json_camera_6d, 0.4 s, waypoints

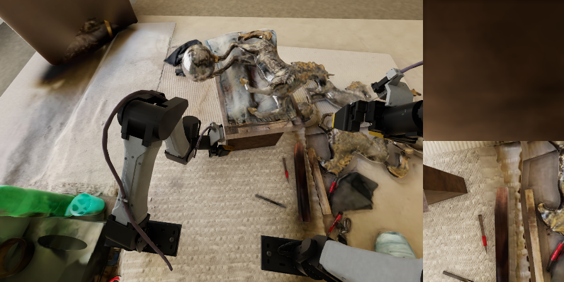R 363 -35 432, -9 7 99, 98 19 8, 94. L 77 5 683, 97 -1 24, 12 89 -44, 40. Camera 696, -5 -42 -90
{"right": {"position": [0.363, -0.035, 0.432], "rotation": [0.181, -0.979, 0.091, 0.979, 0.188, 0.077], "gripper": 0.094}, "left": {"position": [0.077, 0.005, 0.683], "rotation": [0.216, -0.455, -0.864, 0.116, 0.891, -0.440], "gripper": 0.040}}

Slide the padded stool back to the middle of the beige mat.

{"right": {"position": [0.369, -0.008, 0.492], "rotation": [0.185, -0.978, 0.101, 0.949, 0.204, 0.240], "gripper": 0.094}, "left": {"position": [0.055, 0.019, 0.682], "rotation": [0.195, -0.449, -0.872, 0.043, 0.892, -0.450], "gripper": 0.029}}
